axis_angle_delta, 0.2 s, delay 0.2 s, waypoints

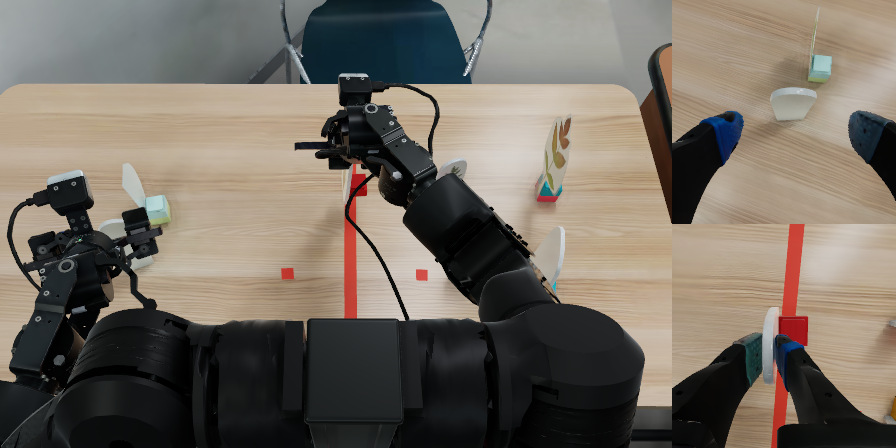R 428 -12 143, 42 9 -90, 6 -100 -7, 5. L 281 323 188, 68 22 -70, 31 -95 -1, 73. Camera -105 11 940, 46 0 -89, -1 -100 0

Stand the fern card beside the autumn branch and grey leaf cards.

right position: -3.1 -9.5 5.0; rotation: 0.15 -0.52 -0.84 1.1; gripper: 0.1
left position: 0.1 0.0 0.1; rotation: -0.02 0.74 0.67 0.5; gripper: 7.4
